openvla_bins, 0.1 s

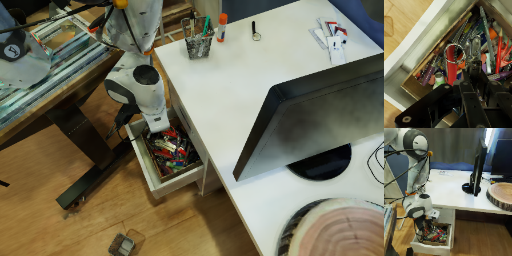R -132 27 959, -2 50 86, 38 -79 47, 15. Camera 662, 0 -46 -89

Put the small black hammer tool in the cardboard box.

128 133 137 128 128 128 1
